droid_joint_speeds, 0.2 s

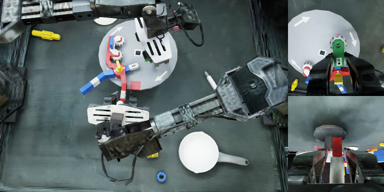R joints 20 46 -37 -41 100 -66, -36 40 120, 72 -5 -70, 6 100 -1, 31. L joints 6 30 -32 2 87 -14, 64 -33 171, 3 -7 -100, -94 -34 -1, 21. Camera -263 -23 776, 33 1 -95, 2 -100 0

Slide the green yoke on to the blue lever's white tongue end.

[-0.01, 0.00, 0.00, 0.00, 0.00, -0.01, 0.52, 0.00, 0.00, 0.00, 0.00, 0.00, 0.00, 0.72]
